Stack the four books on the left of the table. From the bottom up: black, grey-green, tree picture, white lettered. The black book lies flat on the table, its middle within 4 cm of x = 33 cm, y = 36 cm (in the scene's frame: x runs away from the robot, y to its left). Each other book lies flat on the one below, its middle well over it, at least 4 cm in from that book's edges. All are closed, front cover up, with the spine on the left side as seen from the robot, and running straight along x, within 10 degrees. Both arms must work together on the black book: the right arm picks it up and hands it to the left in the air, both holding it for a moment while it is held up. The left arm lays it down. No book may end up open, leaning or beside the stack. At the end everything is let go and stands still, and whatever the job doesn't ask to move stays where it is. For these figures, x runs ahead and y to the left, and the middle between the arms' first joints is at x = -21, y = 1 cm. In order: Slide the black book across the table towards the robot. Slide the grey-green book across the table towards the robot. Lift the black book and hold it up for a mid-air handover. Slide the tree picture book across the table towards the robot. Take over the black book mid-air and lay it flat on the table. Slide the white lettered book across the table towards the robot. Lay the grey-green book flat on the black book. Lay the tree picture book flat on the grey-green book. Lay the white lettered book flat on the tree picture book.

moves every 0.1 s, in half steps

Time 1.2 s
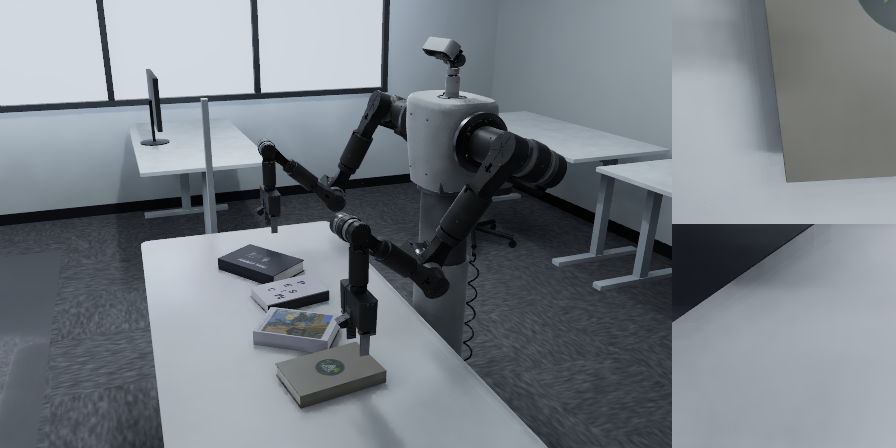C520 R437702787501600502466498594080e496682817 L510702581500600498466502594080e561680630

R495500490500496500500 L485500499
R492500482500492500500 L471502498499498502500
R479500458498482499500 L440502495498494506500
R469500440499474497500 L413502494499492508500e478482466
R459496419499468497500 L391502494498490510500e472474454
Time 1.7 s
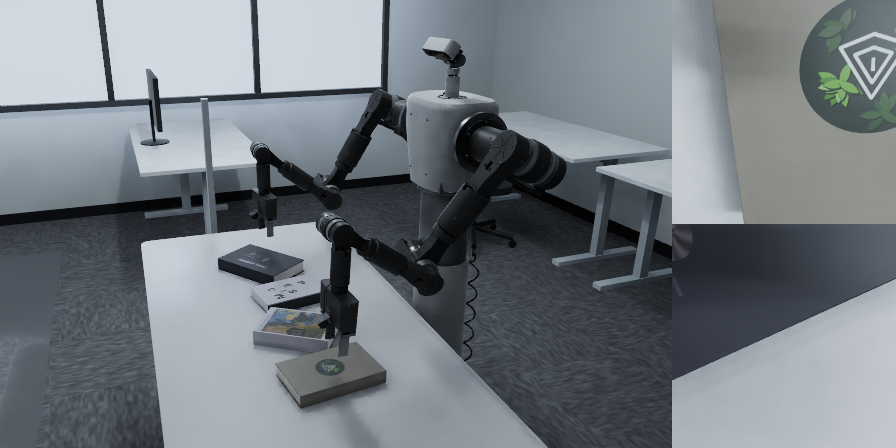C520 R432703776500600502451499587080e491678812 L494703581494600497461500592080e556676627

R452496404498462499500 L382502485495490509500
R450494399498460499500 L391500490497492508500
R451494401498460499500 L400498493497492508500
R459494415498466499500 L432498494498496506500e483476460
R465494427499472497500 L461498496499498502500e495490456
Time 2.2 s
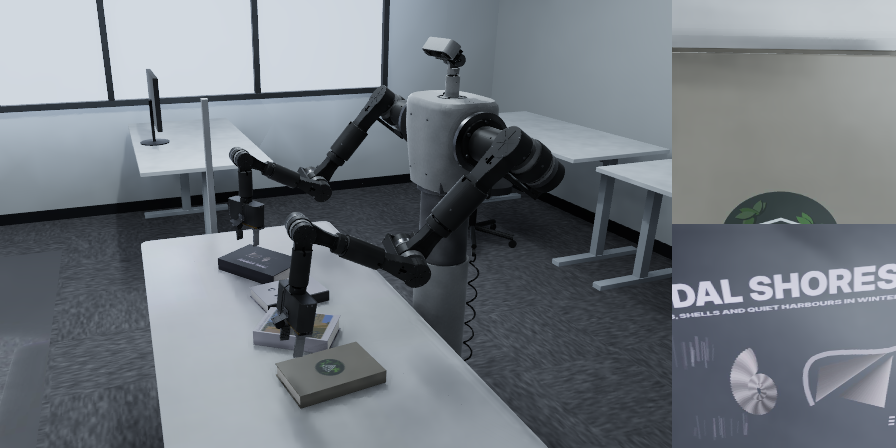C520 R419702751500600501424499564080e481667799 L469703579487599494455499589080e548667619

R475496451499482497500 L487502489
R486496469498490499500 L499502496
R496500488
Le507506486
Le507504486
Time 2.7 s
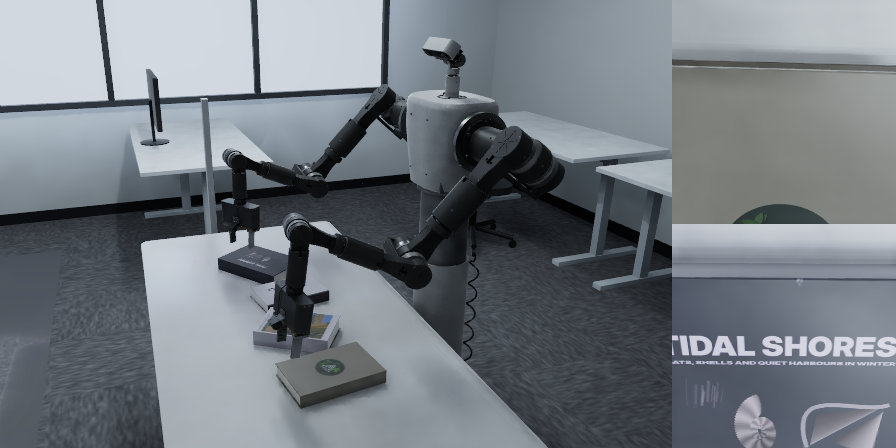C520 R416702745499600500419500559080e478662795 L468703579488599494454500589080e548666616

L501502496
hold
hold
hold
R497510497 L494510498
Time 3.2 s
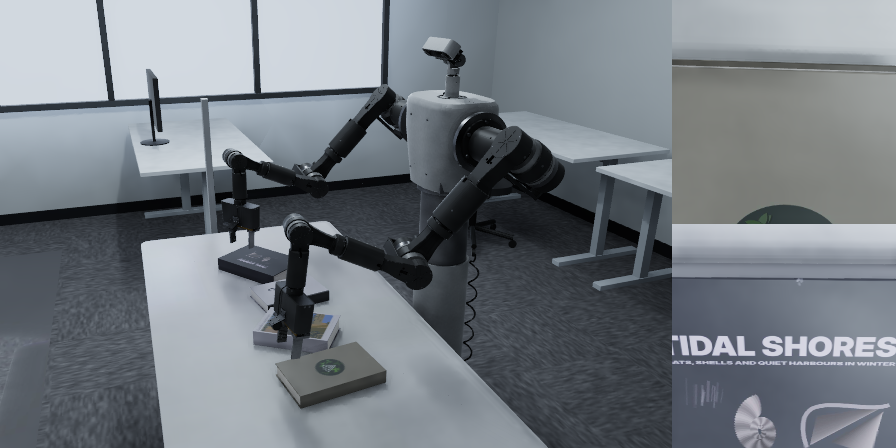C520 R416702745500600500419500559080e479662794 L467703578488599493455500589080e548667615

R495520492 L491520495
R491544484 L483540489
R487562478 L474556484e505498468
R490572479 L476568485e507498464
R494580483 L480576480
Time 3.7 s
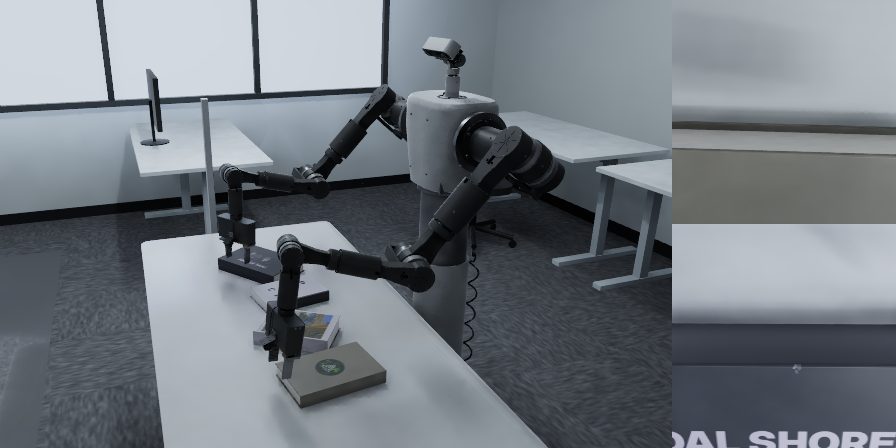C520 R412716741499600500419499559080e480663792 L461717575487599494455500589080e549666610

R500570494 L490568488
R508556503 L498558495
R512538515503502499500 L509542503
R514524524 L522528510
R519514537503508497500 L530516522503504497500e529528498
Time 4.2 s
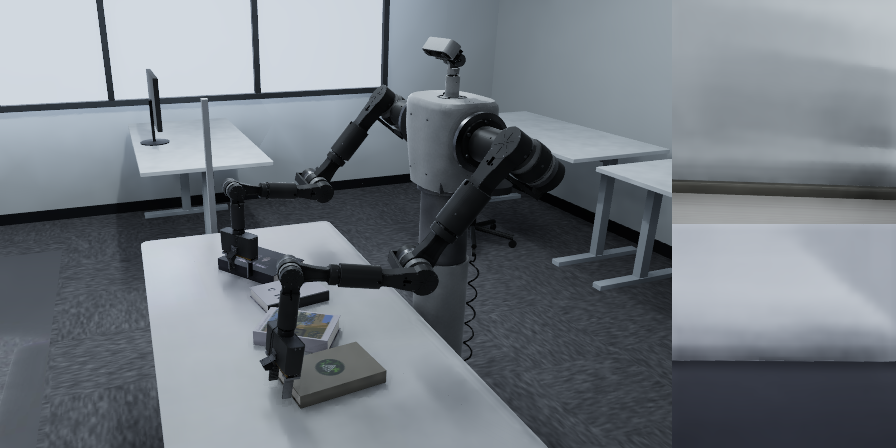C520 R414727743500600501420500560080e483667793 L463729576488599494455500589080e552669610

R523506549504514495500 L539508527504506495500e532528495
R528504557507518494500 L549504529502508494500
R532504565509522493500 L556504538503510491500
R535502568507524492500 L561506542504510489500
R539502569507526492500 L563504542503512491500
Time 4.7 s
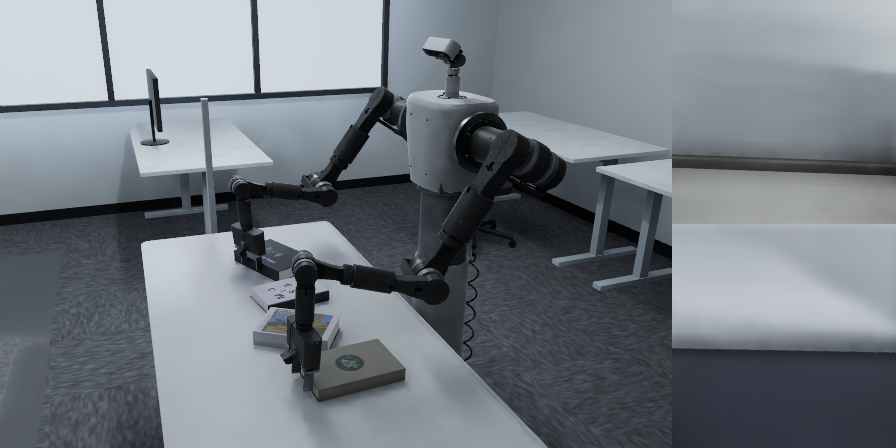C520 R423728759508600506433500574080e487673801 L477729584495600497462501593080e560677612

R543502569507526492500 L567502539505512491500
R548502567507524492500 L567504537506510489500e540528500
R553504564507522492500 L570504536504508489500e541526498
R555504559505520491500 L573502529502506488500
R559504554506518489500 L573504529504504489500
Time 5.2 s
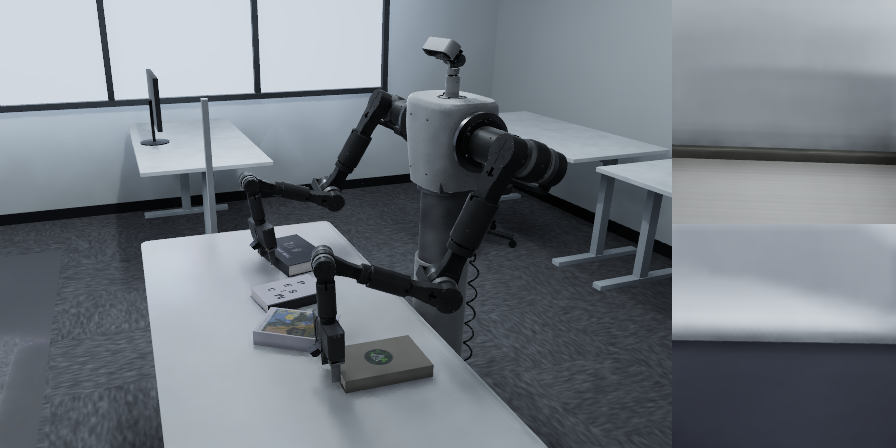C520 R437728775517598510450500587080e495681810 L496729594506600502470500595080e570684615

R562504552506516489500 L573504527504504489500
R566504546506510489500 L576504526502502488500
R570502542506506489500 L575502523504498489500
R572502537506500489500 L575504521504496489500e545522506
R572504535506496489500 L576504519503494491500e545520504
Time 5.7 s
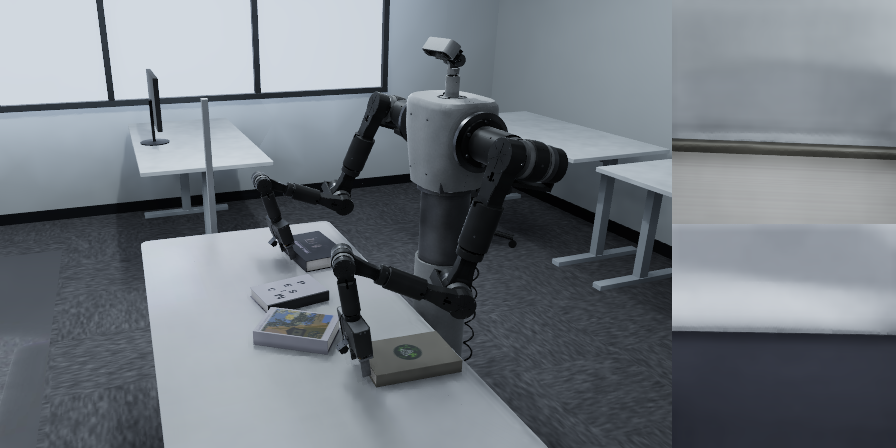C520 R455728786528595514456500590080e504687818 L516729600516599505469500595080e580690618

R574504531505492491500 L577502516504492489500
R576502530505488491500 L577502516504492489500
R576502530506486489500 L573502516504492489500
R574502529506484489500 L570504517504492489500
R571502528507482492500 L557502514503492492500
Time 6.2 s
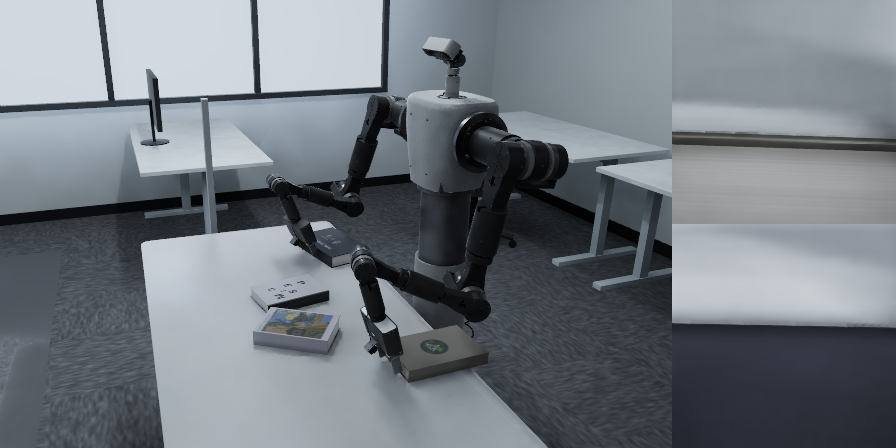C520 R474728794534591522445500583080e513691826 L535729604526596510462500593080e590694622

R568502529507480492500 L545502512502494494500
R557502525505484491500e517502540 L529502508503496497500
R544502520505488493500e510498538 L517502506
R527500518503490497500 L508502503
R517500511503494499500
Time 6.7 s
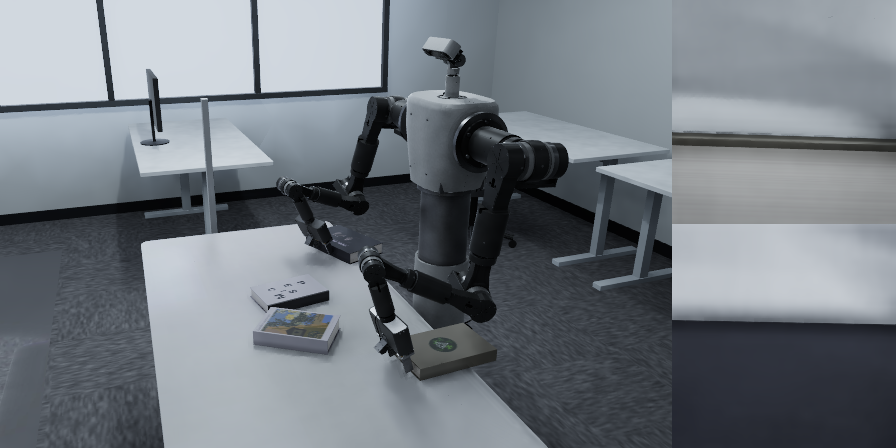C520 R486728799535589530435500576080e518692834 L540730605527595512460500592080e594695624

R509500505
hold
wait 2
R497498497 L496498499
R492496493 L492494497
R485482488498502499500 L481482493
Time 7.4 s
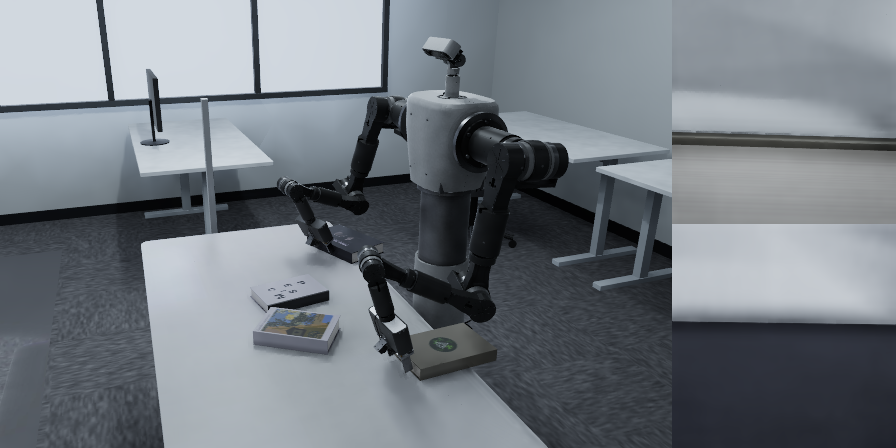C520 R486727799536588531435500576080e517691834 L540729605527595512460500592080e592695624

R478470484 L469470491
R483458489487508495500e469488504 L446462502500506506500
R492450499477514492500e479490518 L429458513500510513500
R506454525469526486500 L411462529499516519500
R520458537457532482500 L398468541498520523500
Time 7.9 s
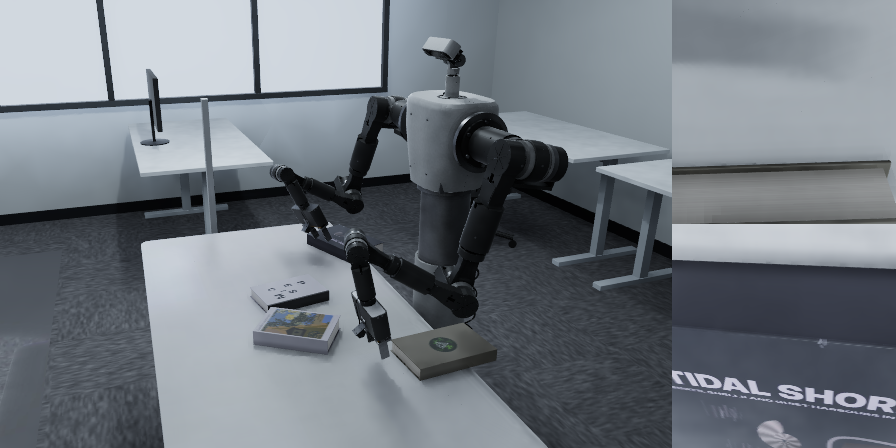C520 R485715799547588506446523581080e516691836 L523720609519598510468497595080e581691623

R533468548453538483500 L395472549498522523500
R541476551450542484500e577522541 L392474552499522525500
R548482549453542489500e591520542 L393474555499522525500e459480489
R555488552456542492500 L393476555497524525500e460478481
R561492550460546498500 L395476549496524524500
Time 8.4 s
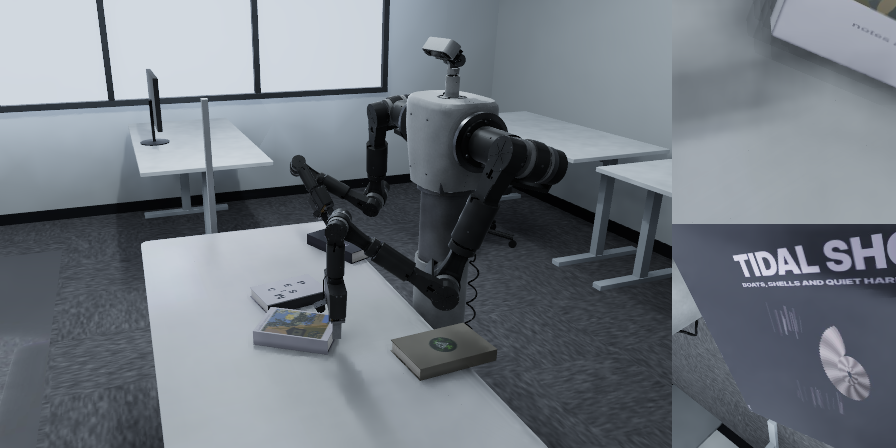C520 R497708812546573450480564574080e538696842 L493713623497600507490493599080e569685623

R565494545461548501500e630512507 L394474551497522525500
R568494542464548504500e638504508 L393472553497522525500
R573496546468548505500 L395474553497522525500e455468477
R572498541469550508500 L395472553497522525500e455466471
R570500536469552510500e678462503 L393472548494522523500
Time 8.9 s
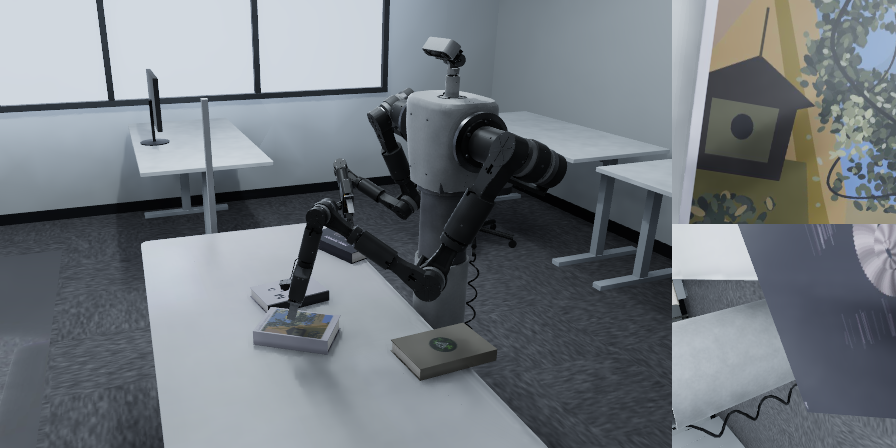C520 R513705822509551415501586552080e571696838 L464707638475596508512495599080e558678620

R567510533469550510500e701436520 L407474545496520522500
R581522540473548505500 L421476541498518518500
R565536532471552509500 L448486526498510512500e474472473
R555546524471552511500e594458428 L466490517499506508500e481478465
R543558518468552512500e567466433 L484496498497504503500
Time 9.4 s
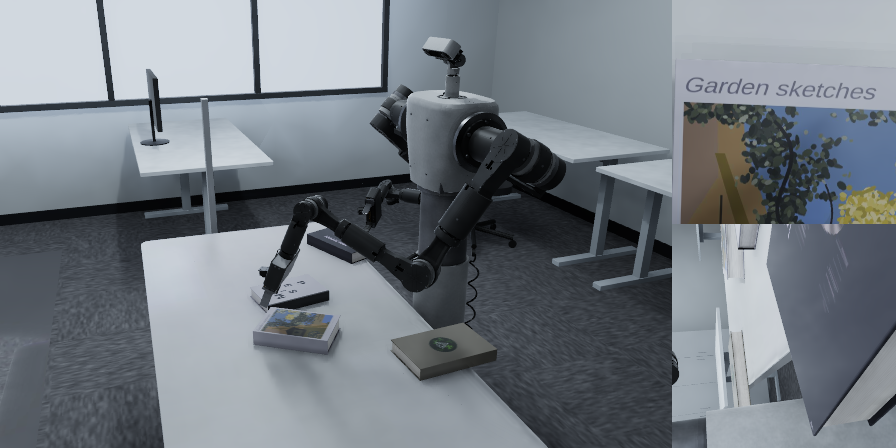C520 R527714830462524411507597523080e606684830 L449703646463593510524499597080e551671617

R539568514468550512500 L497498497
R529564508472546511500
R519556507475540510500e512492468 Le497490473
R511540504482528508500e518488498 Le495488466
R512528502489516502500 L498498493
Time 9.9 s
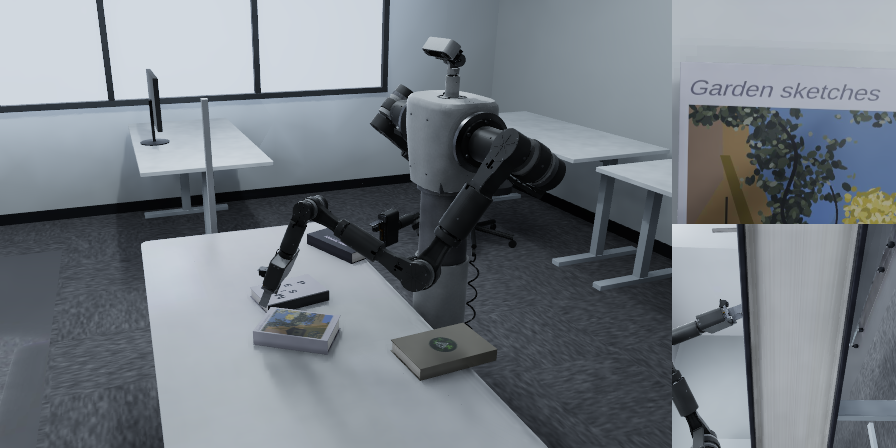C520 R533727832432501427501600500080e611681819 L449703646464593509524500597080e550670614

R506512502496506501500
Re504496506
hold
hold
hold
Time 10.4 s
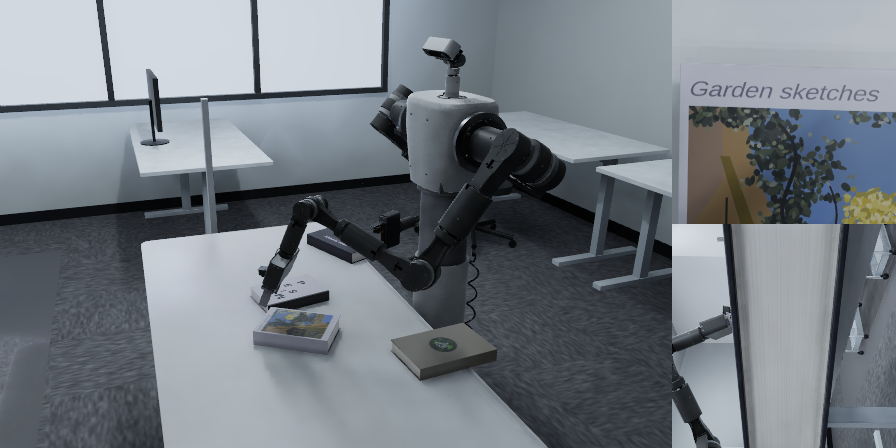C520 R534728833431500428501600499080e611681820 L449702646464593509525500597080e550669613

hold
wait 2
R495500496 L493508502
R491500490 L486516503
R480500478e517486506 L469534508
R473498469e523482508 L455548511
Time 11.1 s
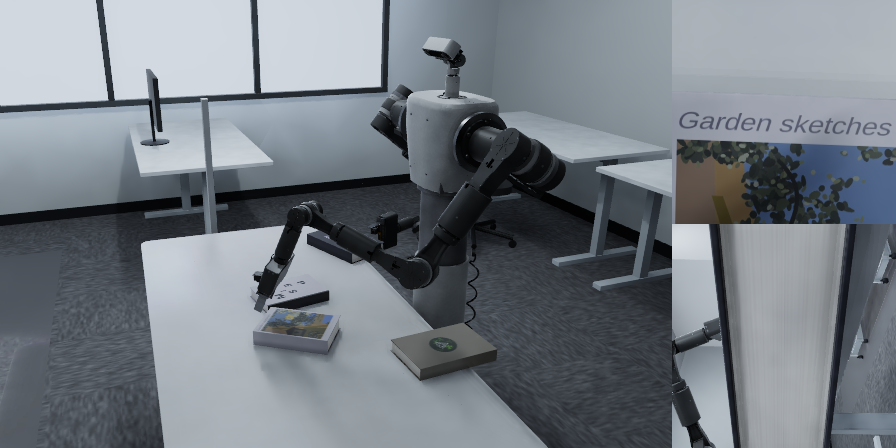C520 R530728830430500428501600500080e613680819 L443708647464593510524500597080e548668614

R470498459 L453558513e475474506
R461498456 L452564514e470470506
R462496458499500502484 L464562504
R468496465499500502484e510492497 L479556505
R479498475498500499494e516488510 L499544502
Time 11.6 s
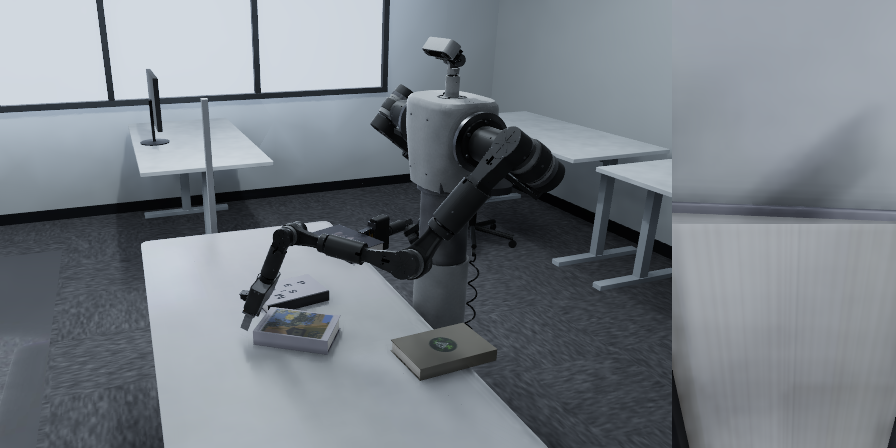C520 R521728820430500428500600499066e614679816 L434724649464593509524500597080e543664617

R492498482 L514532497
R495498492500500500460 L528520487499494497500e514510473
R498500499500500500460 L537510480498490495500e517510466
R500500500500500500460e511492517 L545504470496488492500
R500500500500500500460e514488520 L556504469498482489500
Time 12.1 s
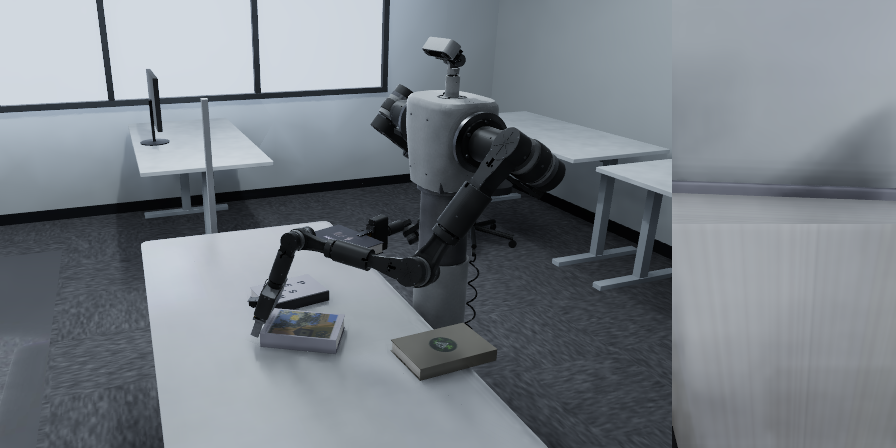C520 R520728819430500428500600500044e615678818 L443726644467594505516500599080e548667612

R503500499500498500460 L563502468498480487500
R503500499500500500460 L567502467500478487500
L570502470500476487500
Re512490519 L575504474500478487500
Re513490524 L576504479500478487500
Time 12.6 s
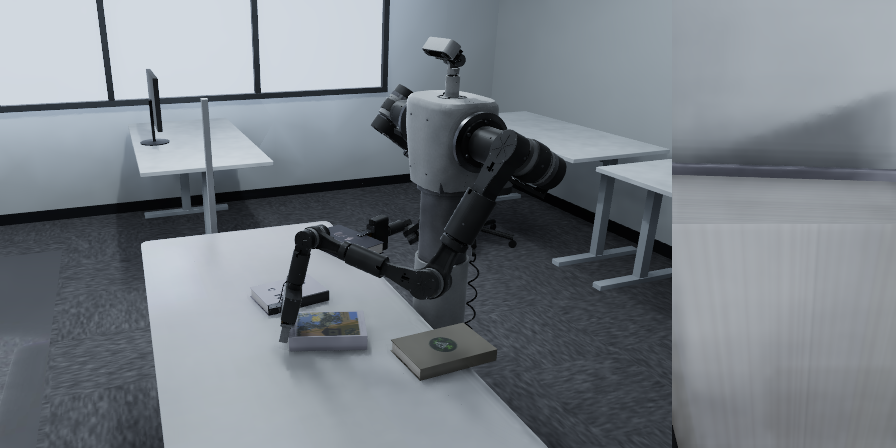C520 R520728818430500428500600500044e616677820 L462726637479598499494500600080e556674609

L575504481501478485500
L575502487503478486500
L577502488503478486500
L579504493503478486500
L579504499505480487500
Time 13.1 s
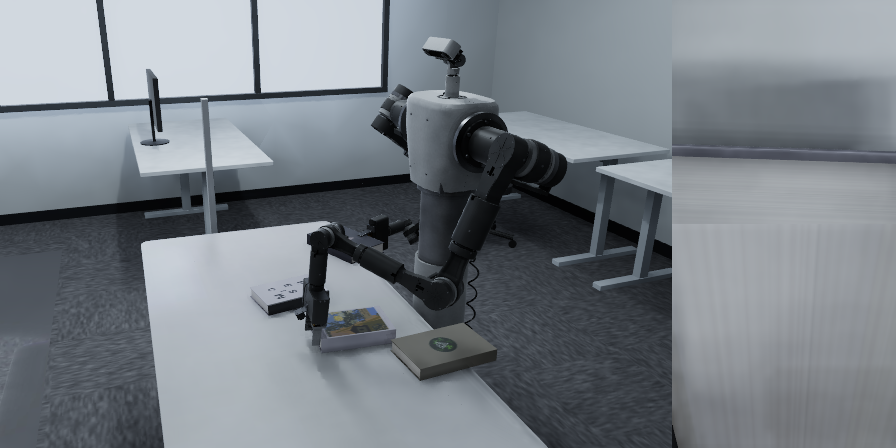C520 R520728818430500428500600500044e617676821 L482727633493600498472500596080e565681609

Re508492518 L579504505505482487500
Re508492520 L578502507505482485500
L578502514507484486500
L577502517507486488500
L577504522507490488500
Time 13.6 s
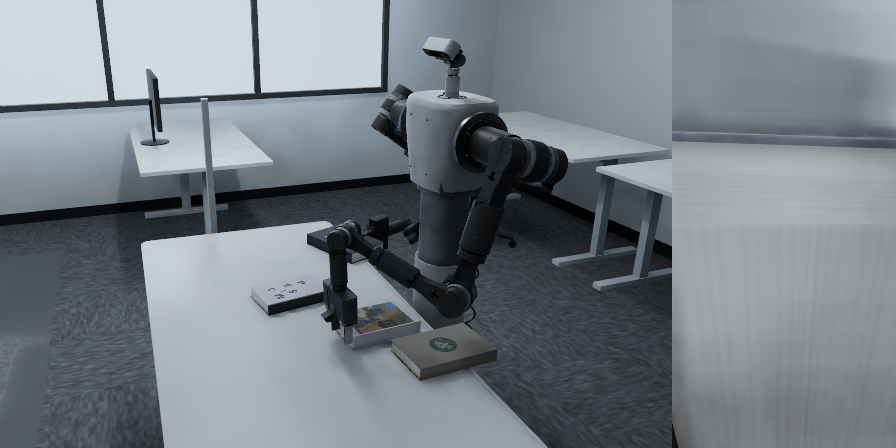C520 R520728819430500428500600500044e618675823 L503727635506600502458500591080e575688612

L575504527507492486500e539526538
L574502531507492486500e538524542
L572502537509494486500
Re504494512 L569502534509496486500
Re505494515 L565502532507498488500
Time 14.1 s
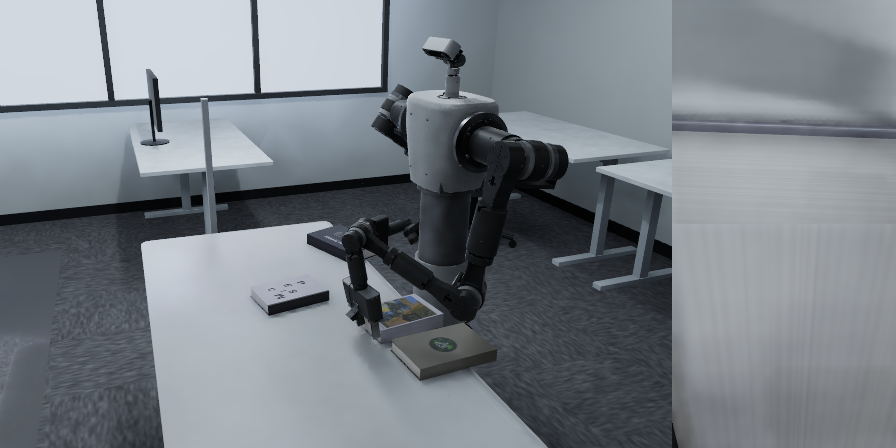C520 R520728818430500428500600500044e619675824 L522727643518598509452500588080e584693620

L554502528506500489500
L542502524505500491500
L526500516
L516502510
L509502505
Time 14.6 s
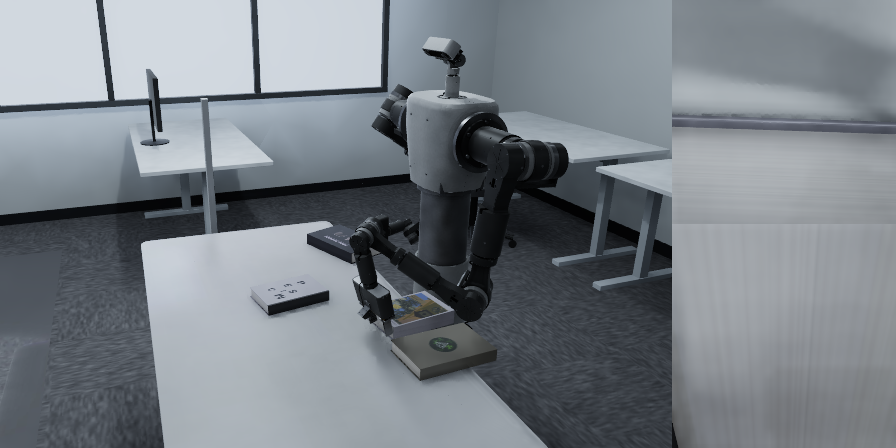C520 R520728819430500428500600500044e619674825 L530727647523597512452500588080e589695624

L504500501
hold
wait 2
R500492500 L496498499
R498486499 L492496497
R494470487500496500490 L482484491503498499500
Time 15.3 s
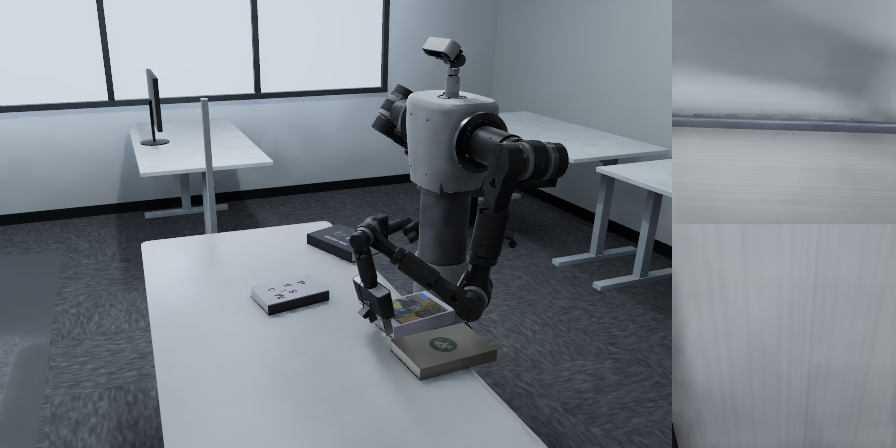C520 R520726818431500428502600499044e620673825 L530726647523596513452500588080e588695624

R489456472 L473472488504498501500
R480448450502492501490 L452462491514498509500
R472442432502486501490 L438456494522498515500
R462444418503484503490 L422458497533494525500
R457450408501484504490 L409462503544492531500e490492479
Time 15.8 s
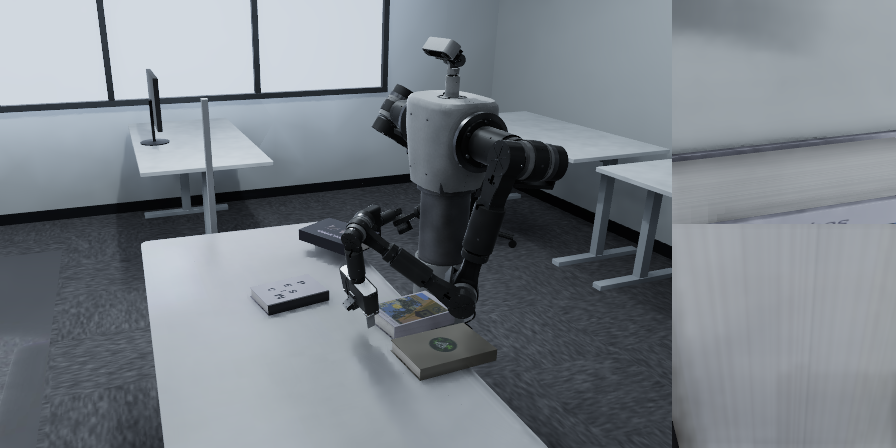C520 R513713802439502421503600500044e622672822 L514717647510593535452473584080e582692623

R453458402499484504490 L406466502548490532500e497494480
R450466403501484504490 L404468499551490536500
R447470402499482504490 L405466497551490536500
R445472399499482504490 L405464497552490534500
R443474398499482504490 L405460497552490534500
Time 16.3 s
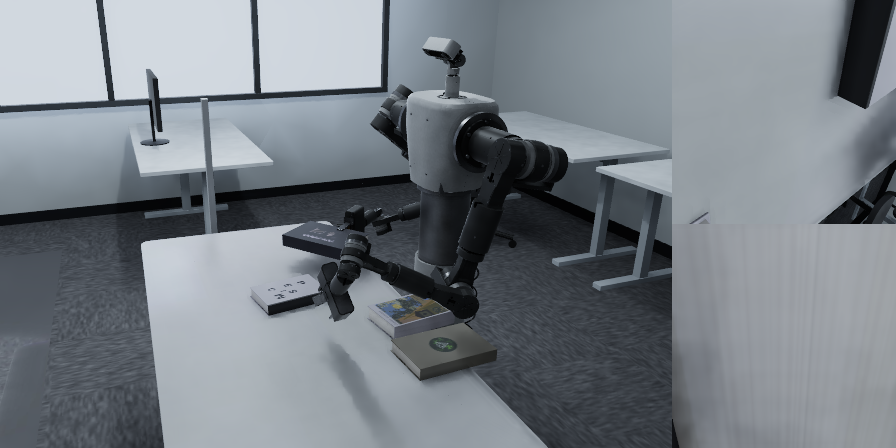C520 R499706775452501412503600500044e613679818 L488706648477563575466423554080e580690621

R443478400499482504490e439542503 L406458495552492534500
R443478400498482506490e431544502 L409458492552492534500e474486489
R445478399499482504490 L410456490552490534500e469482485
R443476400499484504490 L422464486545490529500
R443476400499482504490 L434468489538492524500
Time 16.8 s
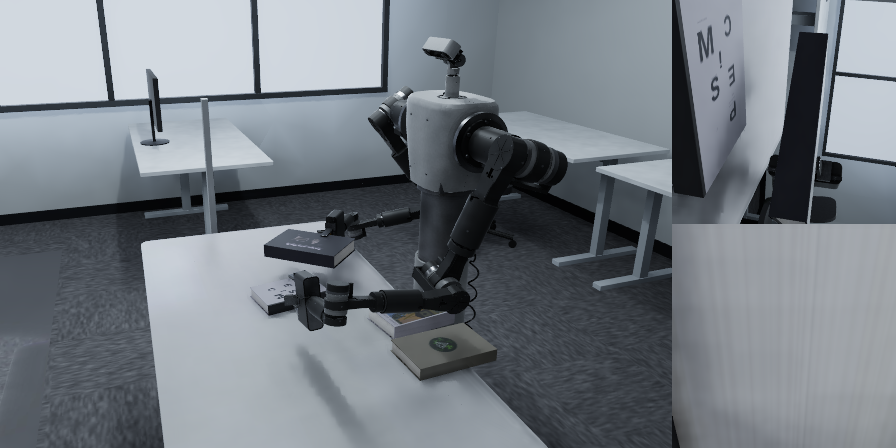C520 R485702748467501406503600500044e594690816 L466695647459512590493401511080e573686619

R441476400499482504490 L455476494526496516500
R441476400501484504490 L470486495516498508500
R441474400499484504490 L484490498506498507500e496494482
R441474400499482504490 L496498499e509502480
R441474400499482504490 L503502497
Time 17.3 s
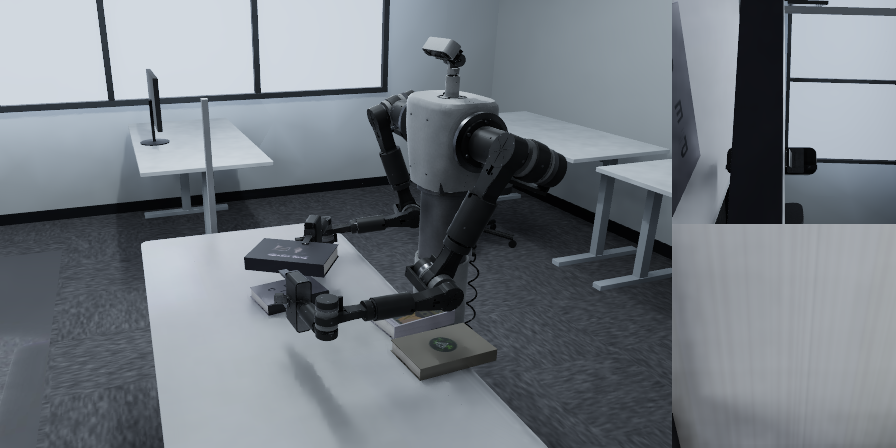C520 R470698722482501402503600501044e568697807 L460692647457500590501400500080e568683617

R441472400499484504490
R443474400499482502490
R443472400499482504490
R448474411499486504490 Le508502484
R454476421499486504490 Le509502482
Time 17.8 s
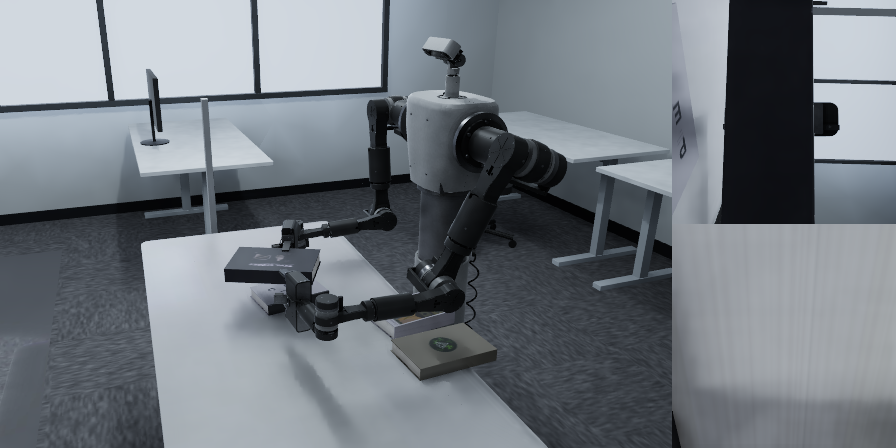C520 R456694697497501400502600501044e542696795 L460692647457500590501400500080e569683615

R469484446499490502490 L503506499
R478484466499494504490
R491492484e478496503
R498494495e490500509
R500498500
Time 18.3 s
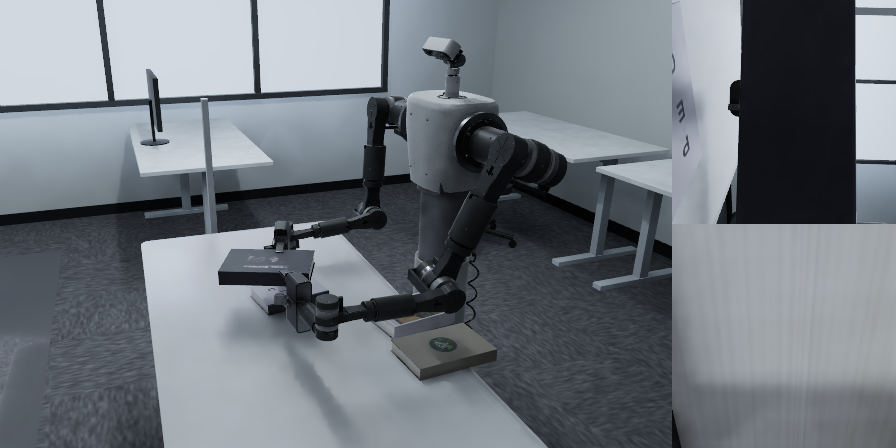C520 R453692691502501400501600501044e533693792 L460692646457500590501400500080e569683615

hold
hold
hold
L497500508
L493500512
L487500525
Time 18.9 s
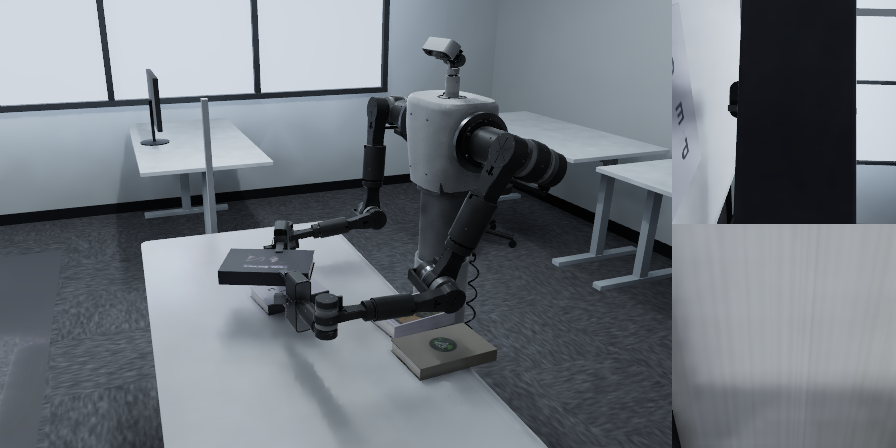C520 R453692691502501400501600501044e532693793 L459692648457500590500400500080e569683615

L481498540
L478498554
L474498561e491498518
L476496555502500501485e494498511
L483500547500500500485
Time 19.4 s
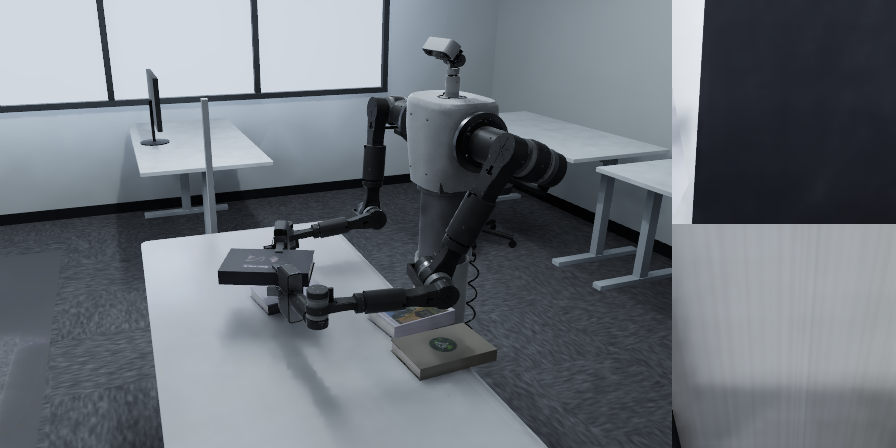C520 R453692691502501400501600501044e532693793 L453692661456500590500400500069e567683619

L488500532500500500494
L492498521
L495498509500500500460e502500490
L499498504500500500460e505502487
L503502499498500499460
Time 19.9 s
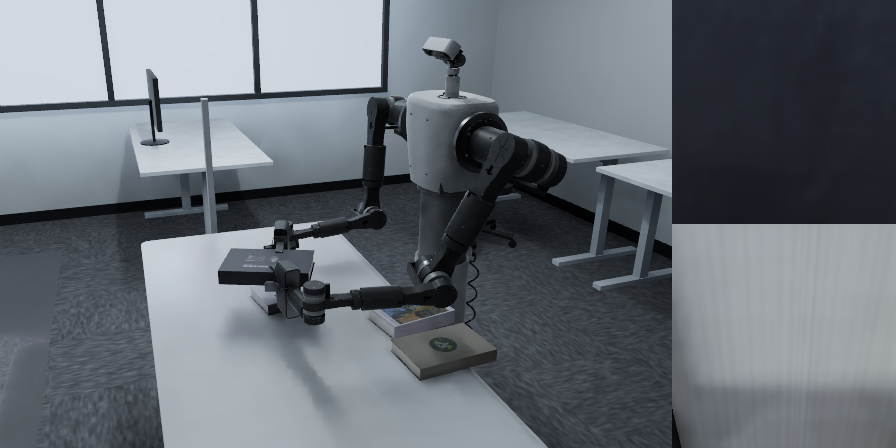C520 R453692691502501400501600501044e532693793 L451692666456500590500400500044e566682620

L500500500500500500460
L500502500500500500460
L500500500500500500460
L500498500
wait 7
R500500500500500500521
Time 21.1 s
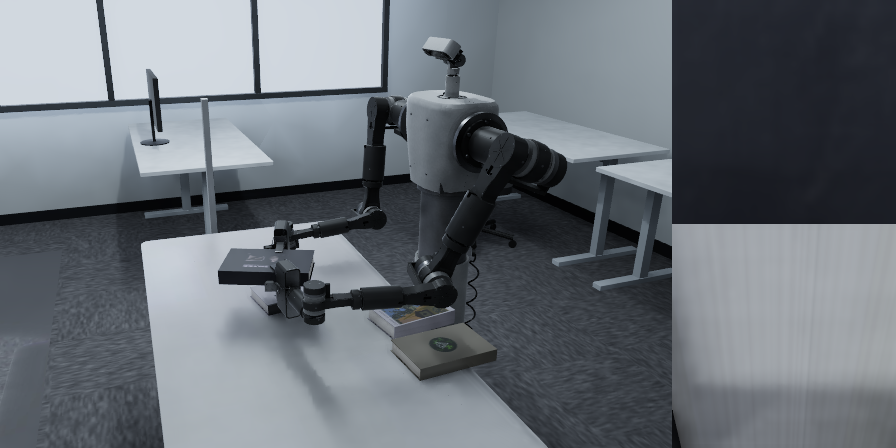C520 R453692691502501400500600501046e532693793 L451692666456500590500400500044e566682620

R500500500501500498521
R500500500499500497515
hold
hold
hold
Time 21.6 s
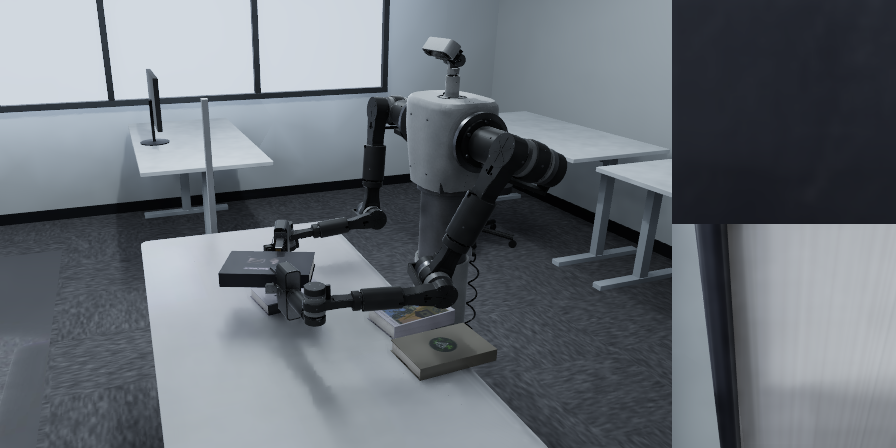C520 R453691691502500400500600500064e532693793 L452693665456501590499400500044e566683620

R500502511500500500516 L503500492
R501502522500500500516 L506500483
R499500544 L514502462
R497500565 L522504446500498500490
R497508567509500503500 L533510427498492499490e546518461
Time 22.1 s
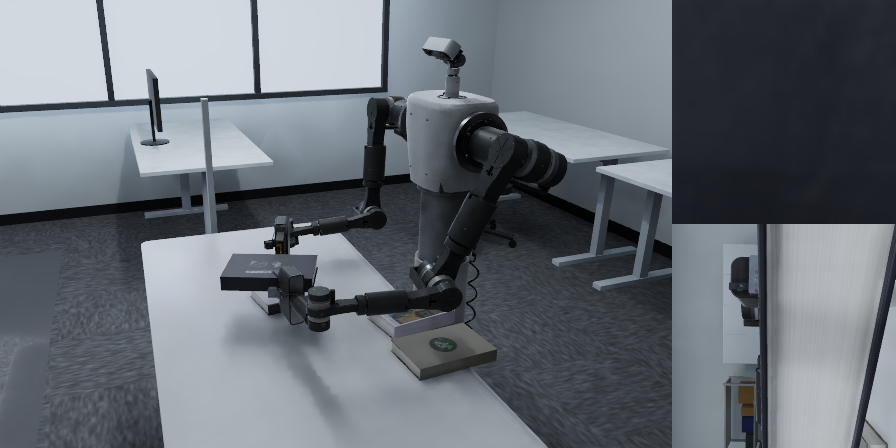C520 R453691700502501400500600501079e532695798 L455693656455500589500400500044e570684616

R496512563517500506500 L544516416498490499490e559524462
R492516533531498514500 L557528408498486499490
R489522507544498520500 L561528403498482499490
R486520486552496526500 L565532404497482497490
R484520473558494528500 L565532403495482496490
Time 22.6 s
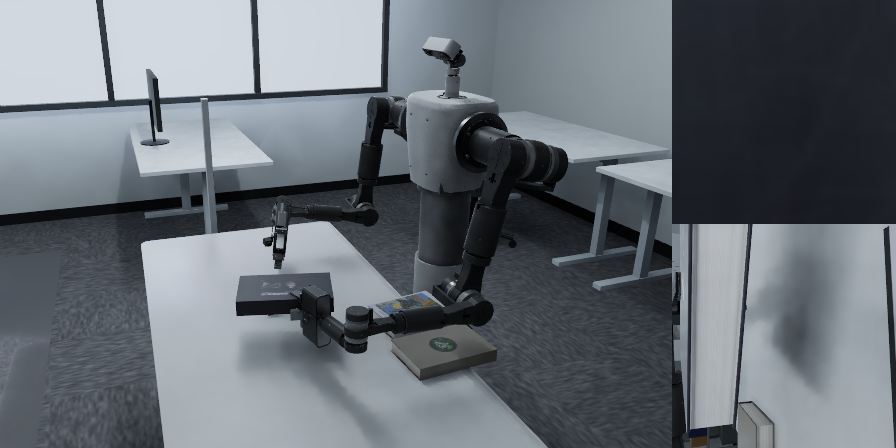C520 R450698705501539408485591539079e524694807 L470699632443502582499400502044e588691609

R481512470560492528500 L565532404492482497490
R481510470560492528500 L565532404492482497490e561514497
R477506470559490530500e417452448 L565532404489484496490e556510499
R477506470560490528500 L563532404486482497490
R479500469559490526500 L563534404481482495490
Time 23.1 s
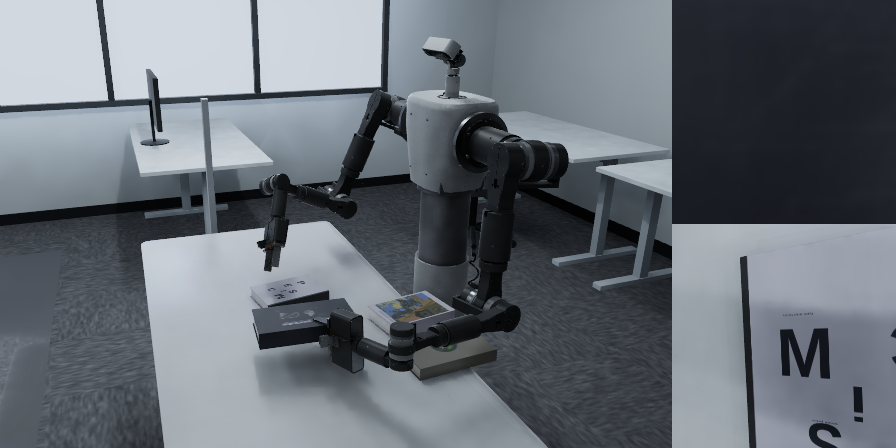C520 R445704699490584446462546580079e503682797 L486706606430512571496401512044e605694606

R479498471559490526500 L562534406477484494490
R480494473554490522500 L553534424477488494490
R484494475548490520500 L544534439479490494490e532502499
R490494479531494514500 L526530465482494496490e517502506
R497492484519496507500 L510522484489496496490
